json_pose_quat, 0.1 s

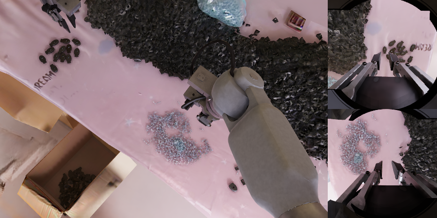R 579 -22 59, 17 24 -96, 99 -6 16, 28. L 585 456 76, 0 -19 -98, -100 3 0, 23. Camera 189 -161 953, 35 24 -91, 57 -82 0
{"right": {"position": [0.579, -0.022, 0.059], "rotation": [0.028, -0.712, -0.686, -0.145], "gripper": 0.028}, "left": {"position": [0.585, 0.456, 0.076], "rotation": [0.069, 0.693, -0.714, 0.068], "gripper": 0.023}}

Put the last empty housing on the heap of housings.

{"right": {"position": [0.541, -0.084, 0.061], "rotation": [0.014, -0.749, -0.656, -0.090], "gripper": 0.029}}
